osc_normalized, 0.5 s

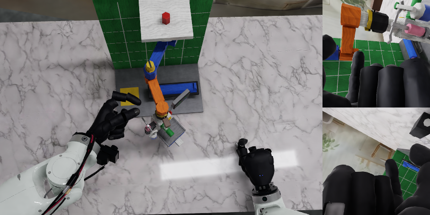R 350 -288 58, 61 32 -73, -78 10 -61, 28, tips -16 -138 197, -5 -168 191, -30 -137 94, -13 -136 82, 2 -128 80. L 414 33 302, 25 -93 28, 69 -3 -73, 35, tips -37 145 187, -26 179 184, -29 139 86, -18 136 76, 1 130 70. Camera 165 -24 1124, 29 0 -96, -2 -100 0

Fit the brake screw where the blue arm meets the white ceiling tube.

[-0.038, -0.012, -0.009, 0.389, 0.088, -0.390, 0.30, 0.000, 0.000, 0.000, 0.000, 0.000, 0.000, 0.000, 0.000, 0.000, 0.000, 0.000, 0.000, 0.000, 0.000, 0.000, 0.034, -0.038, -0.013, 0.002, 0.565, 0.085, 0.18, 0.000, 0.000, 0.000, 0.000, 0.000, 0.000, 0.000, 0.000, 0.000, 0.000, 0.000, 0.000, 0.000, 0.000, 0.000]
